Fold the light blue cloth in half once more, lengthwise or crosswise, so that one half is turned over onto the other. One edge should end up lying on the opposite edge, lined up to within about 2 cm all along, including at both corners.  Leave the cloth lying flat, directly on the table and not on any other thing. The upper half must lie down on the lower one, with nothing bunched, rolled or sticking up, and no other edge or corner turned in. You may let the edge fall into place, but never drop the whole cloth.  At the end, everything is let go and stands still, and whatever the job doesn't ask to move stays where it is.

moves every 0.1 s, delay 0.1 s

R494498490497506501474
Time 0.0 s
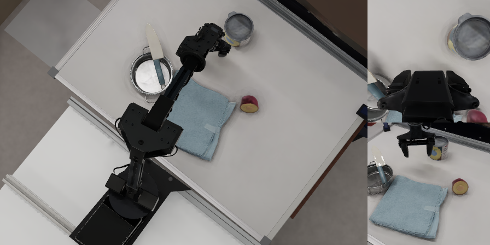C581 R512832340502599513400501507056

R490493481496514502474
R485492472496514502486
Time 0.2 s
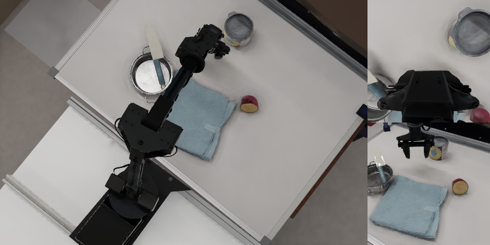C581 R510833337501599510401500513038

R484491470497513501500
R486493473498511501500
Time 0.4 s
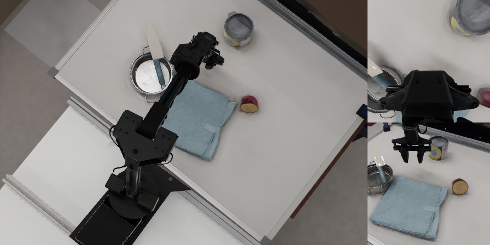C581 R506832330500600505403499525030

R486495473498510500500
R484497471497511500500
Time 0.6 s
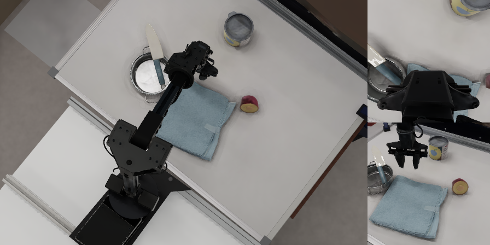C581 R503832324500600502405499531030

R485498474498510501500
R489501480500506500500
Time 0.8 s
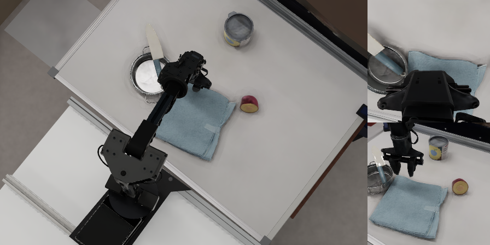C581 R500832318499600499407499537030

R492503484501503500500
R493503488
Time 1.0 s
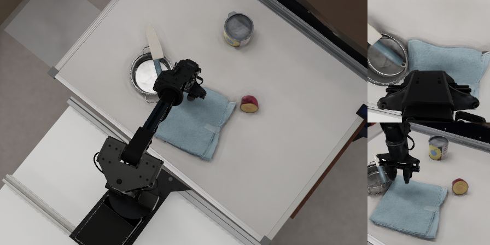C581 R498833314498600497408499538030

R495502492503502499500
R496501494503502499500
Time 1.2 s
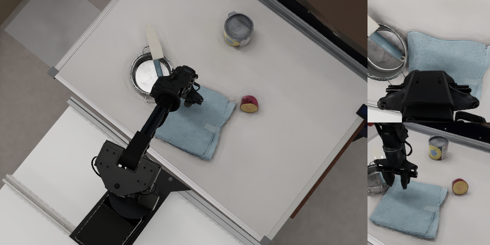C581 R497834312498600497408499538030

R497501495
R498500496
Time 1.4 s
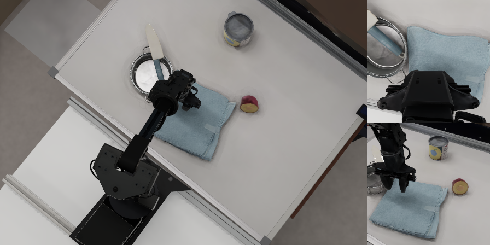C581 R496835310498600497408500538030

R499500497502502499500
R499502500
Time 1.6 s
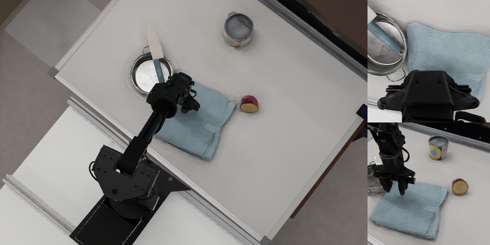C581 R495836309498600497408500539030

R501504502503502499500
R502503502
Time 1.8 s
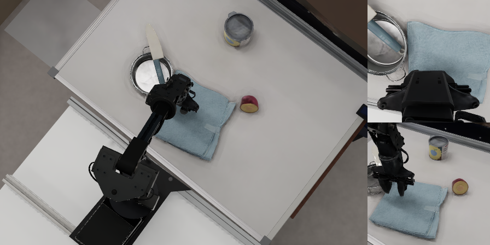C581 R495836309499600499408500539030

hold
hold
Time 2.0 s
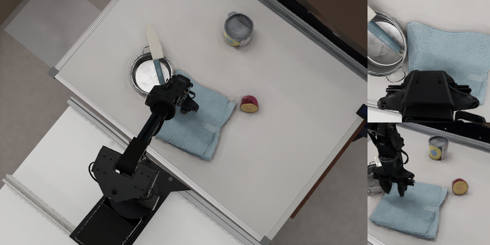C581 R495837309500600499408500538030

hold
hold
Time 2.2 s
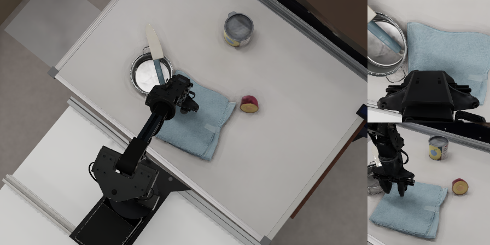C581 R495837309500600500408500538030

hold
hold
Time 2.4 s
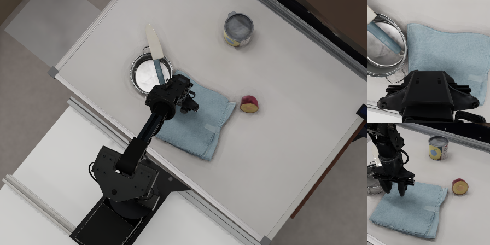C581 R495837309500600500408500539030

hold
R500503500
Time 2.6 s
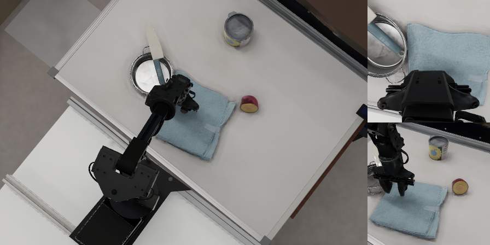C581 R495837309500600500408500539030

R500505501
R500506500
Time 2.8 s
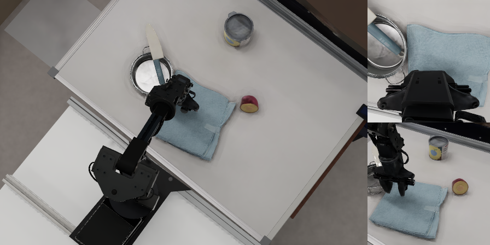C581 R495837310500600501408500539030

R500507500
R500508499
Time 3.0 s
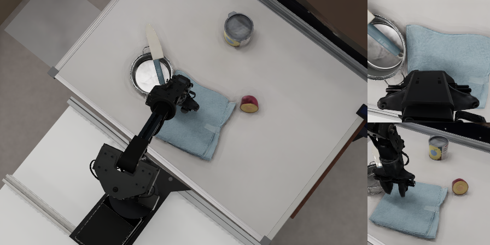C581 R495838310501600501408500539030

R500507499
R500507499
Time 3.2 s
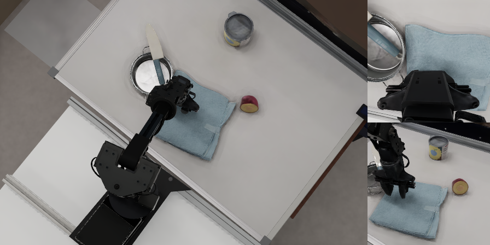C581 R495840310501600501408500539030

R500507500
R499506500
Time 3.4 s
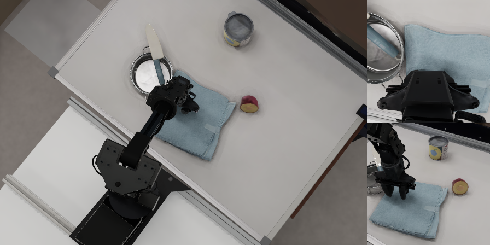C581 R496841310501600501408500539030

R499507499
R500508500
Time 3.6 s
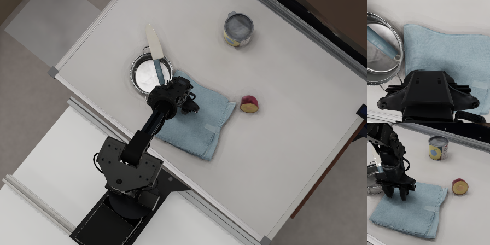C581 R496842310501600501408500539030

R500506500
R500500500
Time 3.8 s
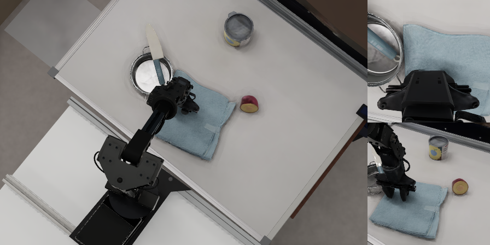C581 R496842310501600501408500539030

R500500500500500500500
hold
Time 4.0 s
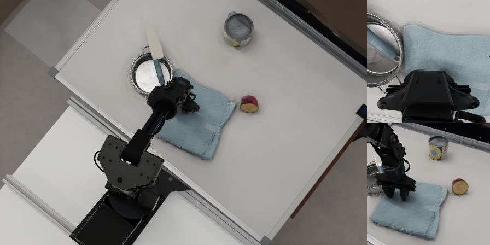C581 R496842310501600501408500539030

hold
R503501496
R505503491
R506502490
R508502487
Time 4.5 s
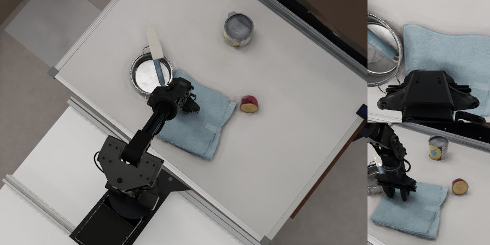C581 R497842309502600503408500538030

R505500488
R503498491
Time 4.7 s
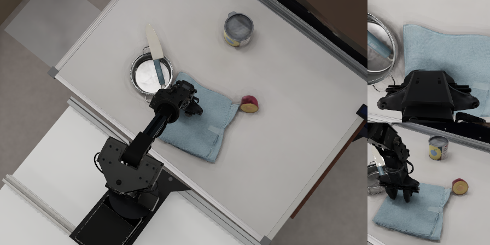C581 R498842308502600503408501539030

R497491494499501505500
R492484497501500509500
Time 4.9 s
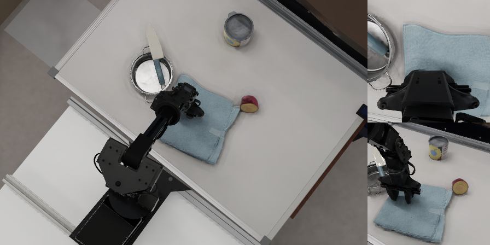C581 R498842306499600501408499539030

R491486501503500509500
R494490505504500507500
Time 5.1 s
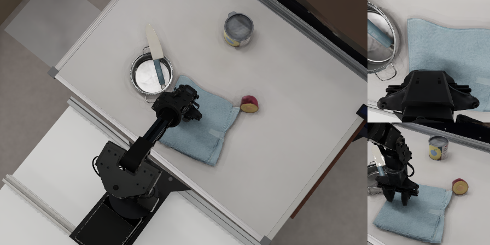C581 R495840306492600502408492539030

R494494504503501506500
R495495505503501505500
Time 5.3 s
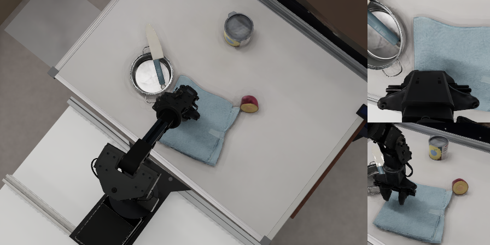C581 R494840306488599503409488539030

R496495503503500504500
R496496503503500504500
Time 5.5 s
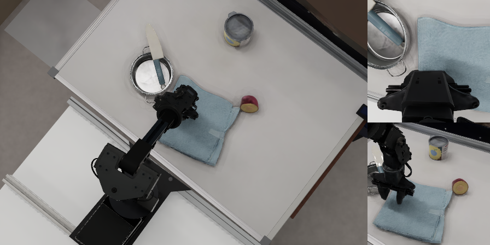C581 R492839307484599505409484539030

R495498503503500505500
R497498502502500503500
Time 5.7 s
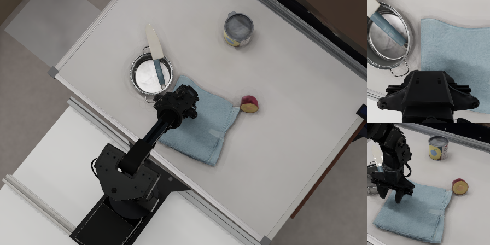C581 R491839308481598507410480539030

R499498501
R500498501
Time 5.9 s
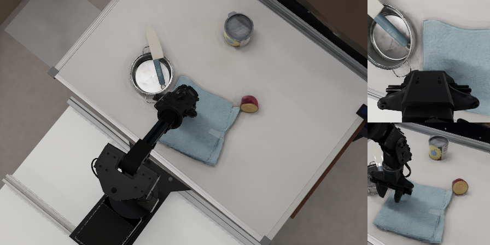C581 R491839308481598508410480539030

R500498500
R500497501
R500498501
R500498500
R500498501
R500498501
R500498501
R500498500
R499498500
R500497501
R500497501
R500498500
hold
R500498501
R500498501
R500498501
R500498500
R500498500
R500498501
R500498500
R500498501
R500498501
R498500502500500501494
R497502503500500501494
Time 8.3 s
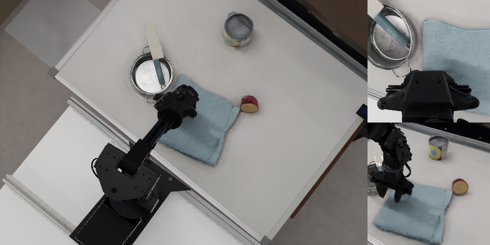C581 R491839308481598508410479539028

R497502503
R497503504
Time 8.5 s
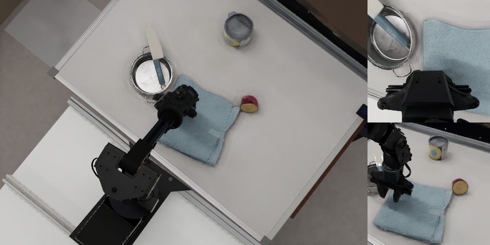C581 R491839308480598507410479539025

R496504506
R497503504
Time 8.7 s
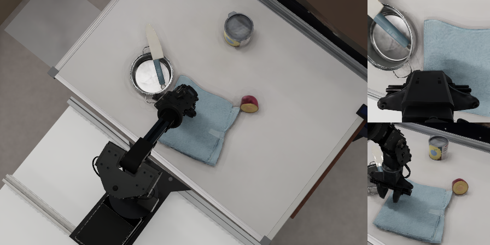C581 R491840308480598507410479539025

R498504502
R499505502
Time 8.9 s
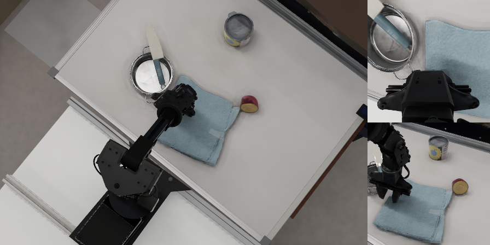C581 R490841309480598508410479539025

R499505502
R499505502
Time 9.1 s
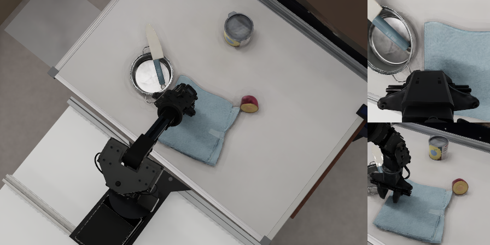C581 R491842309481598508411479540025

R499507502
R500500500
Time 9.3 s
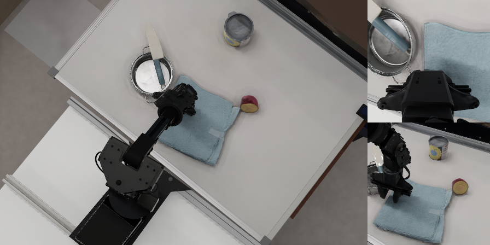C581 R491842310481598509411479540025

R500500500500500500500
R499501500
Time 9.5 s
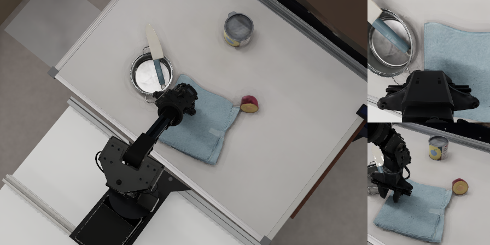C581 R491842310481598510411479540025

R499499500
R499499499
R499498499
R499498500
R499498500500499500475
R499498500500499500475
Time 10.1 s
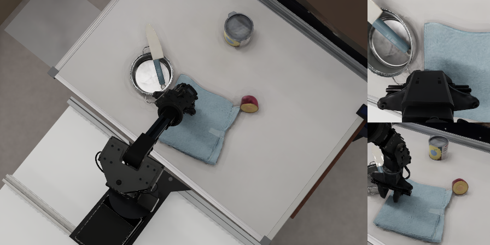C581 R491842310481598510411479540011

R499499500500500501489
R500499500500500500492
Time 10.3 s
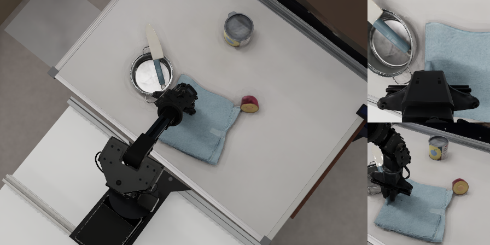C581 R491842310481598510411479540008

R500499500500500500492
R499499500500500500492
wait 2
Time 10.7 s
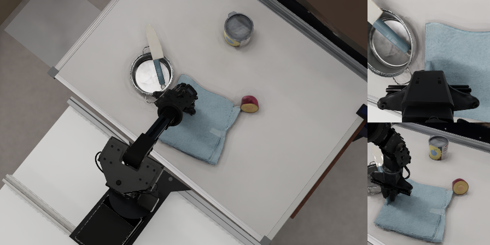C581 R491842310481598510411479540008

hold
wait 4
R501489499502499505492
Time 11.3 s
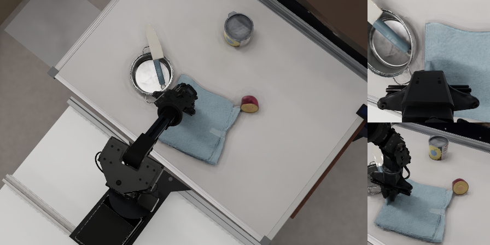C581 R491842310481598510411479540008

R502479499504498510492
R511470498507501512492
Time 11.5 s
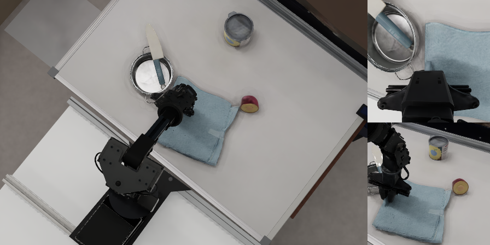C581 R489839308472596507411472537008

R518466497509503513492
R525469494509504514492
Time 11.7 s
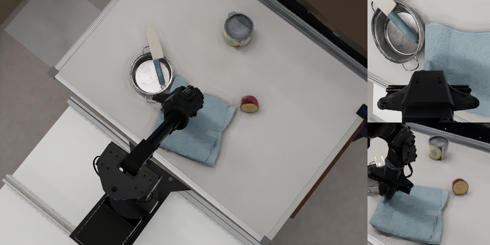C581 R491833307462592512415460535008

R530473491509504515492
R534481489508504515492
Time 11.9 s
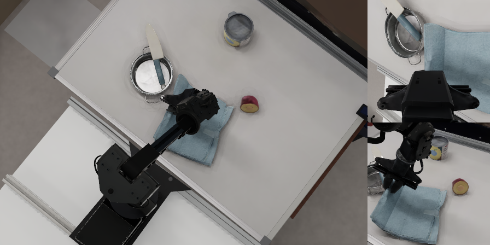C581 R495827306452586517420449532008

R536488487507504515492
R536497485507504515492
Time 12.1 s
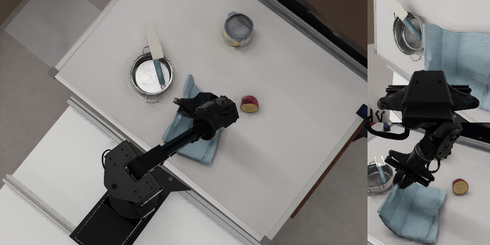C581 R501824304443580521426439529008

R536503485507504515492
R535510485506504514492
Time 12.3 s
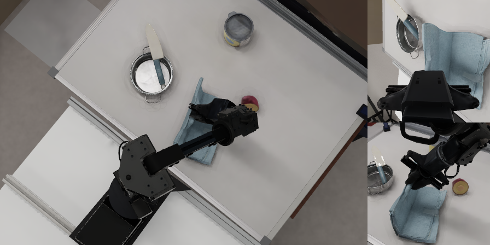C581 R507824301435572525433431527008

R532515486505503512492
R521512491503503508492
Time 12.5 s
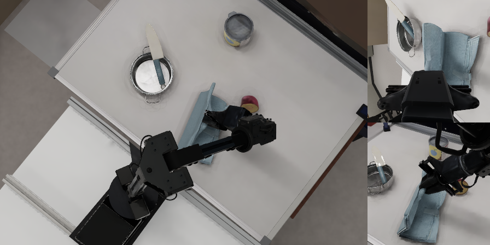C581 R513826299430566528439425525008

R515512493501502504492
R514511494
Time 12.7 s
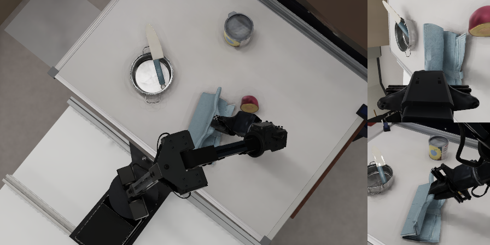C581 R516828298429564529442423526008

R514512493
R511511494501501502492
